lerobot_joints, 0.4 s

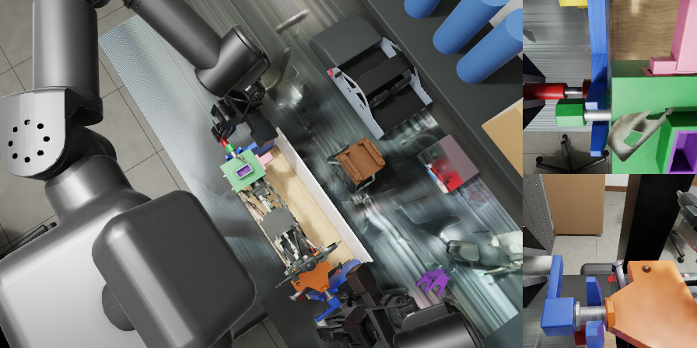R joints -118 -56 153 -123 -55 36 58, 179 -264 151, -66 18 -73, 75 0 -67, 19. L joints -101 62 -132 -127 38 53 -53, 224 261 116, -45 -7 -89, -89 0 45, 16. Camera 157 -29 1026, 10 16 -98, 84 -55 0
{"right_j1.pos": -118.1, "right_j2.pos": -56.1, "right_j3.pos": 153.2, "right_j4.pos": -123.4, "right_j5.pos": -54.6, "right_j6.pos": 36.3, "right_j7.pos": 57.7, "right_grip.pos": 18, "left_j1.pos": -101.3, "left_j2.pos": 62.0, "left_j3.pos": -131.5, "left_j4.pos": -127.5, "left_j5.pos": 38.2, "left_j6.pos": 53.1, "left_j7.pos": -53.5, "left_grip.pos": 15}

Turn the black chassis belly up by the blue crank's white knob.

{"right_j1.pos": -118.1, "right_j2.pos": -56.1, "right_j3.pos": 153.2, "right_j4.pos": -123.4, "right_j5.pos": -54.6, "right_j6.pos": 36.3, "right_j7.pos": 57.7, "right_grip.pos": 0, "left_j1.pos": -100.4, "left_j2.pos": 60.7, "left_j3.pos": -130.4, "left_j4.pos": -127.6, "left_j5.pos": 39.8, "left_j6.pos": 54.0, "left_j7.pos": -52.4, "left_grip.pos": 0}
